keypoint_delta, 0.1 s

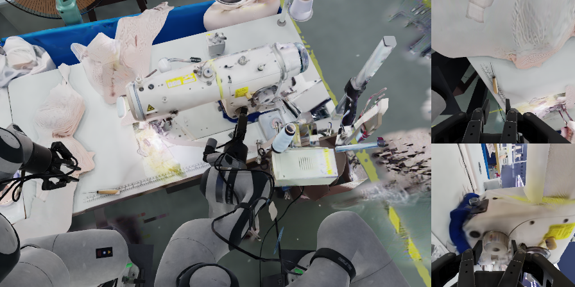R 106 1060 527, 20 6 98, 10 -99 4, 54. L -382 1008 309, 44 90 -1, 6 -2 100, 30. Camera 1139, 2 93 37, 100 -2 0

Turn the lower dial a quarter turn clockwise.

R499505499508487502498496498 L483497507498504478480505490
